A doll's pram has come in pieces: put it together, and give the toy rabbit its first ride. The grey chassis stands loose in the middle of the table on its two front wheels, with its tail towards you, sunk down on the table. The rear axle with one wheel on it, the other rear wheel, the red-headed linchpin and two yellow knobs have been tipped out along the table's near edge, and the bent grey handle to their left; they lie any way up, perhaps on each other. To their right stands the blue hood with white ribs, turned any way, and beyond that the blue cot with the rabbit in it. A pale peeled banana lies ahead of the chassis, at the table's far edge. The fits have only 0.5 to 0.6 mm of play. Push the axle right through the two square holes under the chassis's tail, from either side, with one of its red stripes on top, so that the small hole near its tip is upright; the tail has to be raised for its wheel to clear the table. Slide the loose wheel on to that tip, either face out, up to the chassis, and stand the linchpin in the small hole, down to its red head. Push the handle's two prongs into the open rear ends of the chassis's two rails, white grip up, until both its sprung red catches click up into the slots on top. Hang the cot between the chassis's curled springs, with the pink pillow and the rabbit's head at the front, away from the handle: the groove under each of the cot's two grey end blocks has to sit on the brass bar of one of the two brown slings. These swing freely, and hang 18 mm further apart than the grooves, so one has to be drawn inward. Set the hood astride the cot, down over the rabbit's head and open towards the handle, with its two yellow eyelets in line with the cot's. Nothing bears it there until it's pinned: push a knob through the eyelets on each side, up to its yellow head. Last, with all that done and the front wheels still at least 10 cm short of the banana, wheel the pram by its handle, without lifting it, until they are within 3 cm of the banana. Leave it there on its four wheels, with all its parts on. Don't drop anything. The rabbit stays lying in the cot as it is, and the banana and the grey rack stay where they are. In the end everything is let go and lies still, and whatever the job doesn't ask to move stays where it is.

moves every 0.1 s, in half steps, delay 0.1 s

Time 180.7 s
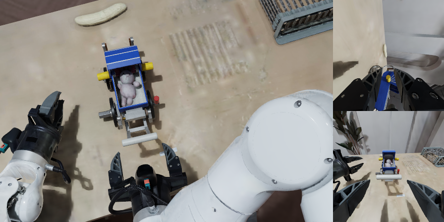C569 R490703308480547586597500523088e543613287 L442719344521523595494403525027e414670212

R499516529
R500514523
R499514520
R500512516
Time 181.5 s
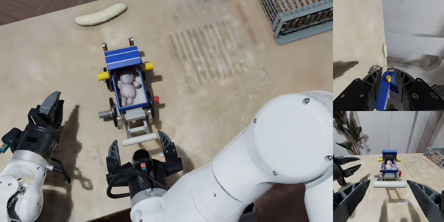C569 R488707315479547586597500523088e545617289 L442719344521523595494403525027e414670212

R498506514
R500504508
R501504502498500499495
R502502501498500499495
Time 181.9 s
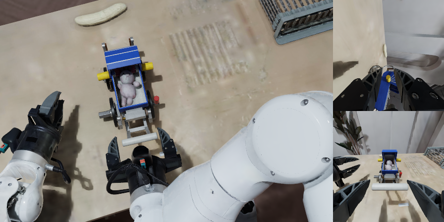C569 R488708317479547586597500524088e545617289 L442719344521523595494403525027e414670212

R502502501500500500494
R500502500500500500494
R500502500500500500494
R500500500500500500494
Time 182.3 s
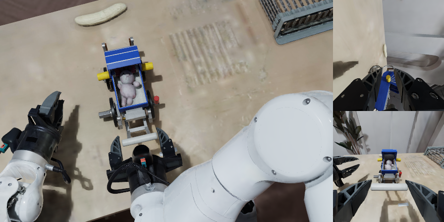C569 R488708317479548585597500524079e546617289 L442719344521523595494403525027e414670212

R500500500500500500494
R500500500500500500494
R500500500500500500495
R500500500500500500495
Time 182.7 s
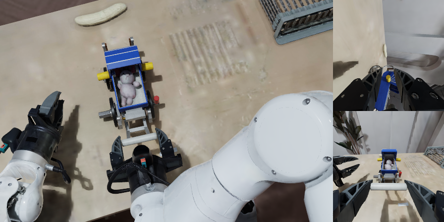C569 R488708317479548585597500524076e546617289 L442719344521523595494403525027e414670212

R500500500500500500507
hold
hold
hold
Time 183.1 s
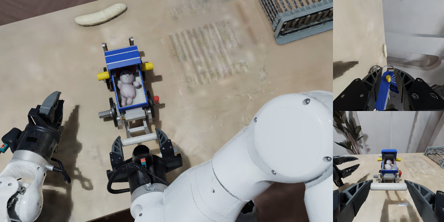C569 R488708317479548585597500524076e546617289 L442719344521523595494403525027e414670212

R499498510500498500500
R501496521500496500500
R501496535500494500500
R502496546500492500500
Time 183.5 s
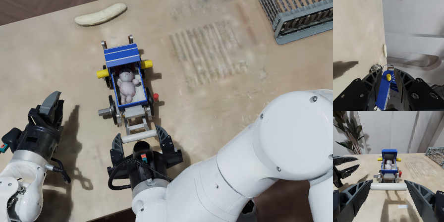C569 R488708320478548585597500526076e548617290 L442719344521523595494403525027e414670212

R500496554502492501500
R500496556502492501500
R497498557e544518512
R495498559499496502500e539520510
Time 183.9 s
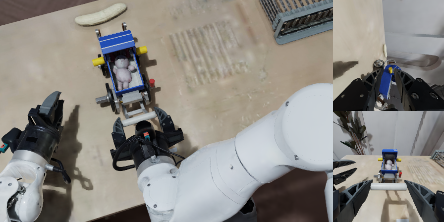C569 R487708330472548583595499532076e555617291 L442719344521523595494403525027e414670212

R491500556
R490498553500498500500
R486498552
R487498548
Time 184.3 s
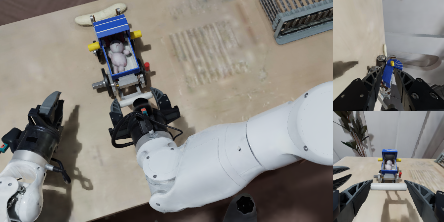C569 R485708341470548582594499535076e560620293 L442719344521523595494403525027e414670212

R492500531
R491500525
R489500524
R490498522e501514502
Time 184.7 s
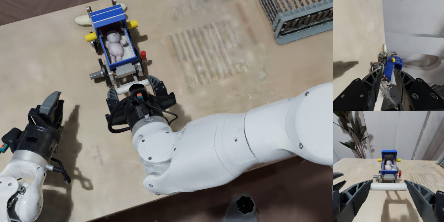C569 R483708348470548583594499535076e560622293 L442719344521523595494403525027e414670212

R491498516e501514502
R494500513
R494500513
R493500512
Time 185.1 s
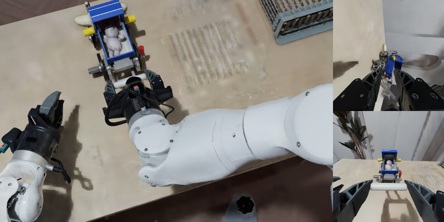C569 R481708351470548583594499535076e560624293 L442719344521523595494403525027e414670212

R493500512500502500500
R493500511
R495498505
hold
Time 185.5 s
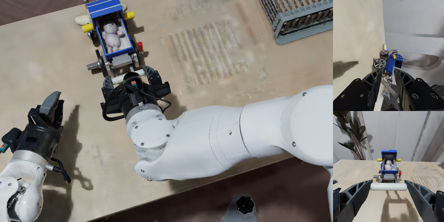C569 R480708354471548583594499534076e559625293 L442719344521523595494403525027e414670212

hold
hold
R498500499499500502514
R498500499499500502514
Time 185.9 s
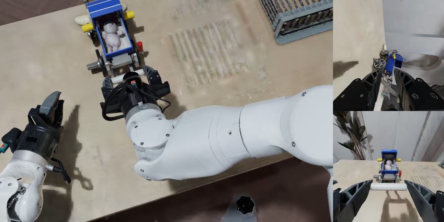C569 R480708354471548583594499534078e559625293 L442719344521523595494403525027e414670212

R500500500500500500508
hold
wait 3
R506492485
R510482470
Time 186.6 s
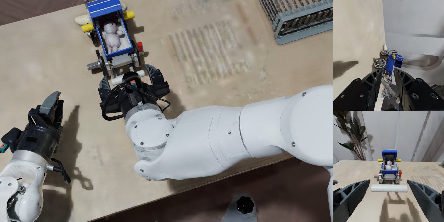C569 R480707353470548583594500534088e559624293 L442719344521523595494403525027e414670212

R514470464
R514462462
R514448462
R513438460
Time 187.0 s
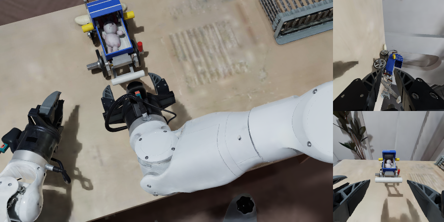C569 R483702345471548583594499534088e562619293 L442719344521523595494403525027e414670212

R508458479
R502484494
R502496501
hold
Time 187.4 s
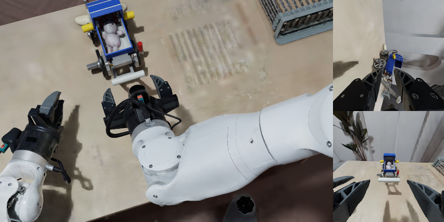C569 R484696341470548583594500534088e564614292 L442719344521523595494403525027e414670212

R501496502
hold
hold
hold
hold
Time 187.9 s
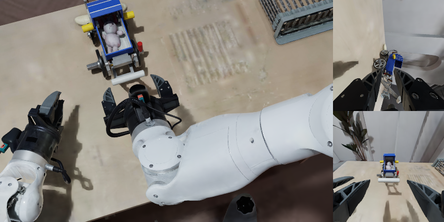C569 R484696341470548583594500534088e564614292 L442719344521523595494403525027e414670212

hold
hold
hold
hold
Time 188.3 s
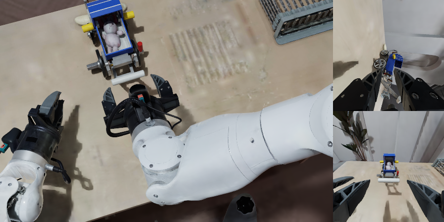C569 R484695341470548583594500534088e564614292 L442719344521523595494403525027e414670212

hold
hold
hold
hold
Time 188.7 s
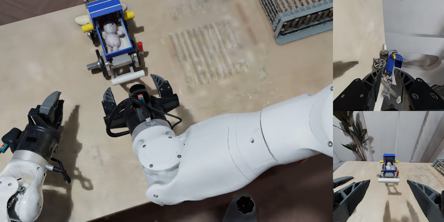C569 R484695341470548583594500534088e564614292 L442719344521523595494403525027e414670212

hold
hold
hold
hold
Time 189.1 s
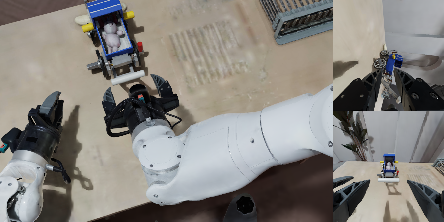C569 R484695341470548583594500534088e564614292 L442719344521523595494403525027e414670212

done
